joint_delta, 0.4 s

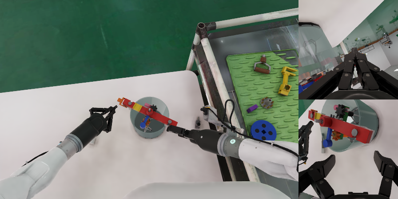R joints 101 -47 -127 77 -3 -14 59, 483 -92 167, 38 58 -72, -10 -75 -66, 70. L joints -68 53 100 -54 -65 22 -69, 594 145 119, 74 -45 -50, 66 61 43, 0. Camera 235 -3 1037, 40 1 -92, 2 -100 0

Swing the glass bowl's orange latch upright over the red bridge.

R500500500500500500500501 L501514479513519479497500
